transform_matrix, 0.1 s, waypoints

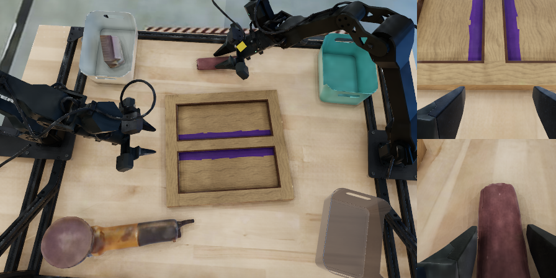R 278 18 25, -11 81 -58, 99 13 -1, 38. L -14 178 80, 9 -70 -71, -99 -12 0, 55. Camera -276 25 795, 36 1 -93, 6 -100 1
right matrix: -0.067 0.992 -0.107 0.278 0.573 0.127 0.810 0.018 0.817 -0.007 -0.577 0.025; gripper: 0.038
left matrix: 0.085 -0.993 0.087 -0.014 -0.707 -0.122 -0.696 0.178 0.702 -0.002 -0.713 0.080; gripper: 0.055

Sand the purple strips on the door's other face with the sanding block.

right matrix: -0.062 0.993 -0.100 0.278 0.569 0.117 0.814 0.018 0.820 -0.006 -0.573 0.025; gripper: 0.000
left matrix: 0.086 -0.993 0.085 -0.013 -0.709 -0.121 -0.694 0.179 0.700 -0.001 -0.715 0.080; gripper: 0.056
